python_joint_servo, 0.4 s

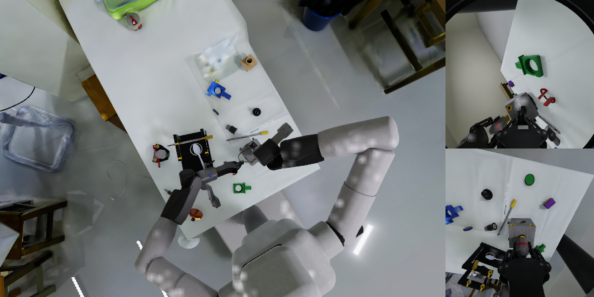R joints 122 45 -136 -122 -132 -49 -39, 323 -169 143, 5 2 -100, -99 -11 -6, 30. L joints -56 31 91 -82 84 -36 25, 316 -98 73, -20 -87 -45, 53 29 -80, 0. Camera 352 -34 1318, 5 -2 -100, -55 -84 -1
right.servo_j([2.123, 0.780, -2.372, -2.127, -2.299, -0.850, -0.688])
right.gripper.move(0.030)
left.servo_j([-0.971, 0.547, 1.588, -1.423, 1.462, -0.634, 0.441])
left.gripper.move(0.000)

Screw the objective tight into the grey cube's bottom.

right.servo_j([2.135, 0.777, -2.391, -2.128, -2.338, -0.806, -0.715])
right.gripper.move(0.000)
left.servo_j([-0.957, 0.556, 1.584, -1.468, 1.445, -0.622, 0.398])
